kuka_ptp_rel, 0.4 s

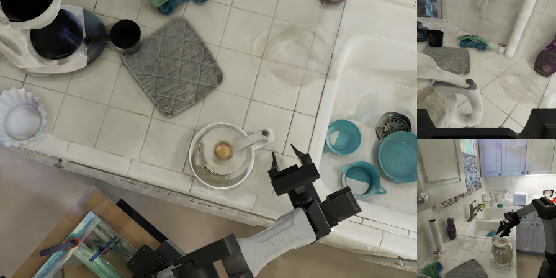R joints -24 106 67 -33 -74 -83, 396 -10 98, 47 84 -27, 88 -42 20, 42. Camera 148 -1 1252, 14 12 -98, 66 -75 0

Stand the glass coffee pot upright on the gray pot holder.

PTP_REL {A1 -0.06, A2 -0.03, A3 -0.32, A4 0.18, A5 -0.18, A6 -0.10}
GRIP(41.5)
